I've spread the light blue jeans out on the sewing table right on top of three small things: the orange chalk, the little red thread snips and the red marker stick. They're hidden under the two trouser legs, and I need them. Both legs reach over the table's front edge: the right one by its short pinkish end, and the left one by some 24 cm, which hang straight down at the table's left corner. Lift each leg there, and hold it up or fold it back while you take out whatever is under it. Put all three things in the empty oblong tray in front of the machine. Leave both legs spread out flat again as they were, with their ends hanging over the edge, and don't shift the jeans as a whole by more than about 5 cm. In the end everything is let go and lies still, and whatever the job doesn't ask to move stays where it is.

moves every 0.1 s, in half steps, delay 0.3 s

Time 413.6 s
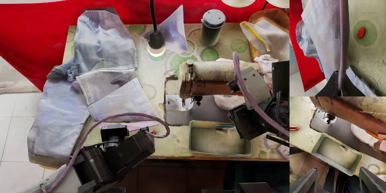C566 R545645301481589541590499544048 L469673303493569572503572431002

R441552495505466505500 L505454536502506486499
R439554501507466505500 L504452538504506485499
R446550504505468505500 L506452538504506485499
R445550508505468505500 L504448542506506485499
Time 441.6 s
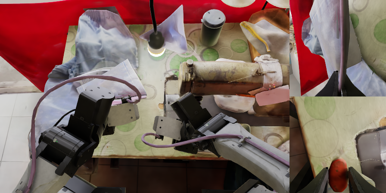C566 R512693300470593519521487597023 L462658315499572569512569428002

R540492494511482506490 L513520466509490505499
R536496497509482507490 L513520468509490505499
R529504502509482507490 L511520468509492505499
R521508505509484507490 L510520470509492505499
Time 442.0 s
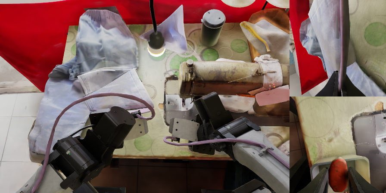C566 R523692299470593522517483597023 L467663308498571571509571430002

R509514507509484507490 L508522473509490507499
R502516512509486509490 L508522473509490509499
R496516515511490508490 L508520474511490508499
R495514519514492510490 L505516477513490506499
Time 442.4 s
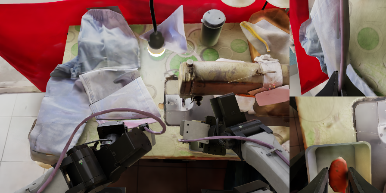C566 R530695299470593521513483598023 L471666302499569573509572432002

R493512521514494510490 L503516479513490506499
R491510524512494510490 L501516480515492508499
R489508522511496508490 L499518480515492508499
R489506522511496508490 L499520480518492510499
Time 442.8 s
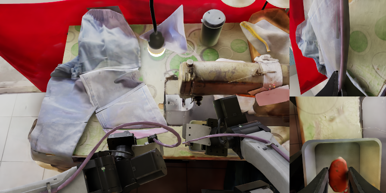C566 R531700299469593519510483598023 L476671296498569572507572431002

R491506520511496508490 L499522482520492509499
R491506520511496508490 L501524482520492509499
R490504518511496508490 L503528481522494509499
R490502518511498508490 L503530481522494509499
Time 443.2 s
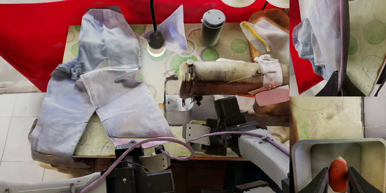C566 R532704300469593519510483598023 L480675291497569573507573432002

R490500518509498509490 L504534483522494509499
R490500518509498509490 L502536486522494509499
R490500518509498509490 L502536486522494509499
R490500516509498509490 L502538486519496507499
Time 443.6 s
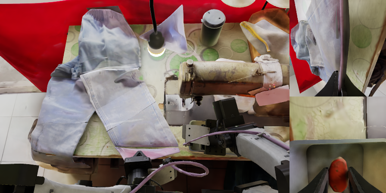C566 R532707300469593520509482598023 L484682285495567574504574433002

R490498516509498509490 L504540487519496505499
R492498513509498509490 L504540489519496505499
R492494513509498509490 L502524498517496504499
R492494511507496509490 L498520500515498504499
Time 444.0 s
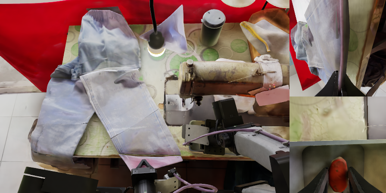C566 R532710301469593520509482598023 L486692280492562578500578438002

R490492512507496509490 L496518503515498506499
R490492512507496509490 L494522501516500510499
R490490512507498509490 L492512503514500510499
R492490511507498509490 L489506506513500508499
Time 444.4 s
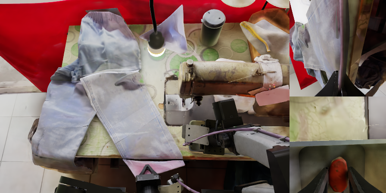C566 R532711302469593521509481598023 L488699278491560579501580440002

R491490509507498507490 L489504506514502510499
R491490509507498507490 L487506506514502512499
R491490507507498507490 L485506508514502514499
R491492507505498507490 L485504508514502514499
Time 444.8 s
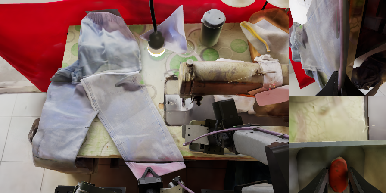C566 R532712302468592521509481598023 L489704277490559580501581441002

R493492507505498507490 L485504508514502514499
R495492507505498505490 L485500508514502514499
R497494507 L483492511514502512499
R496496503 L483488511514502510499
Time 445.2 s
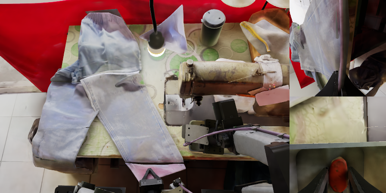C566 R531712303467592522509480598023 L490707276489557581500582442002

R498496502 L483486511514502510499
L483486511514502510499
L484486513512502512499
L484484513512502510499
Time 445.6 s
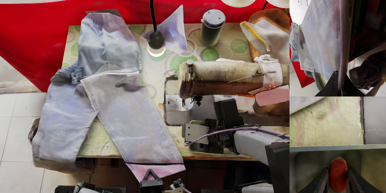C566 R531711303465591523509479597023 L490709276488557581499582443002

L484484513510502511499
L483484511510502511499
L483486511508504511499
L485490508506502511499
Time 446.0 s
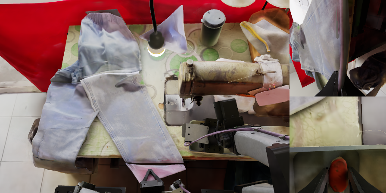C566 R531711303465591523509478597023 L490709276488556582499583444002

L489492506503502510499
L492496503501502508499
L496500501
hold
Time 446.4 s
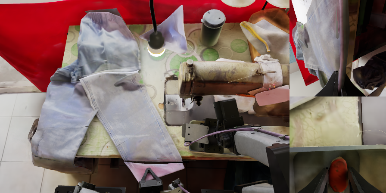C566 R531711303465591523509478597023 L488707277487552584497585447002

hold
hold
hold
hold
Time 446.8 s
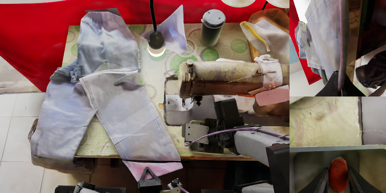C566 R531711303465591523509478597023 L488706277486551585495585448002

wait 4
R502500500500500500514 L502502500500500498540
R502500500500500500511 L502502500500500498540
R500500500500500500507 L502502500499498496534
L504502499499498494510
L504502499499498494505
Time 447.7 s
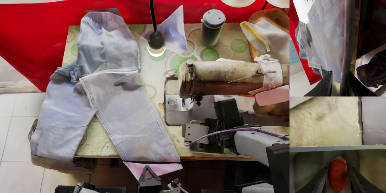C566 R531711303465591523509478597030 L487706277486551585492585448028

L504502497
L504502497
hold
R499484496 L506500475
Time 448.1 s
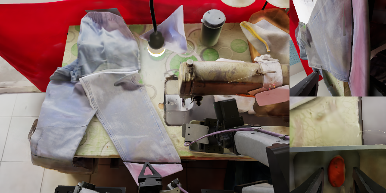C566 R531711303465591523509478597033 L487706277486551585492585448049

R499466492 L509498450
R496446488 L509488426500496500500
R496436484 L498478417498488502500
R498450488 L484474444501484506500
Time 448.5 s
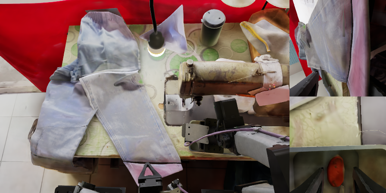C566 R531710304465590524509478597033 L488707277487551585494585448049

R495440482492502499500 L472442460501472510500
R496428476490502498500 L465410467504460514500
R495406481493502497500 L466382487500450512500
R498398484493502497500 L463362508497444509500
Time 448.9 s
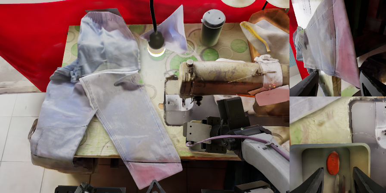C566 R530701303464589527509474596033 L493706264492554584498584446049

R503434481490504498500 L445372538493442505500
R505472479487504496500 L433392554489444506500
R505500479487504496500 L443430539491462507500
R504500489491502497500 L439452539484466504500
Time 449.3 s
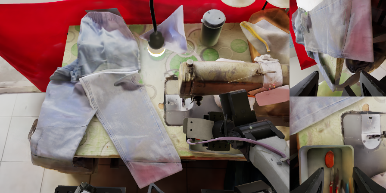C566 R529687302463589528508473596033 L493694260476555580508583445049

R502496500 L436464544480466501500
R501494504 L447472536482472501500
R499494506 L448474534481472495500
R499494508 L444478535479472493500
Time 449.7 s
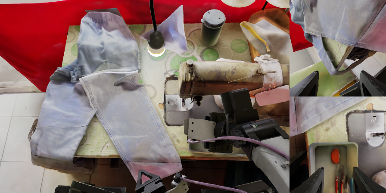C566 R530684299464590524509478597033 L485682270458561567527579445049

R499496506 L427480541476464485500
R499498504 L427482541475460479500
L432490530478464477500
L435496526478466477500
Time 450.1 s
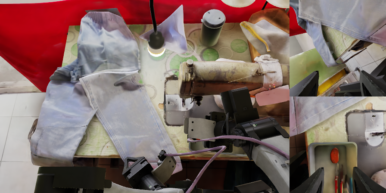C566 R530684299464590524509478597033 L476679278450568554541573446049

L438500519482466474500
L442502519484464472500
L446502516488466471500
L450504516490466471500
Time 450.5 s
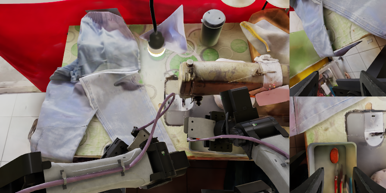C566 R530684300465590524509478597033 L465676284448577537561564453049

L454504515492466471500
L458504516494466471500
L461502520496466470500
L461502524498466470500
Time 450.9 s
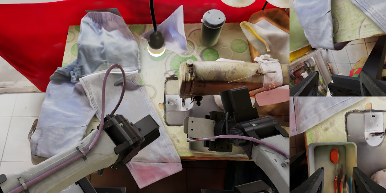C566 R530684300465590524509478597033 L452676288452586518581552471049

L460500530500466472500
L461496538504466471500
L459492551506466471500
L454490559508466471500
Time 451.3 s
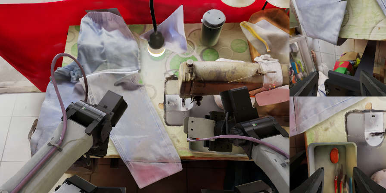C566 R530684300465590524509478597033 L442677290458591503591542494049

L446494561508468473500
L442496559510470474500
L457496553511480478500
L453498551511482480500
